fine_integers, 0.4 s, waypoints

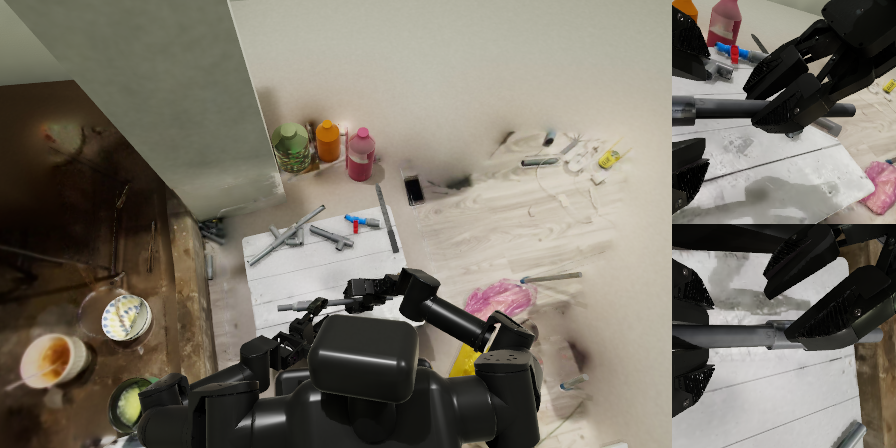R 315 0 143, 1 59 -81, 100 0 1, 20. L 290 70 164, 57 -60 -57, -70 0 -71, 50. Camera 57 43 1509, 37 -2 -93, -9 -100 -1
31496,-28,14340,-18570,-18711,-6152,2046,29009,7035,16403,-16271,21412,-14069,4988

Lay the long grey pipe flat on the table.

31643,248,14139,-18648,-18625,-5984,12,29377,6565,16074,-16278,21369,-14124,4838
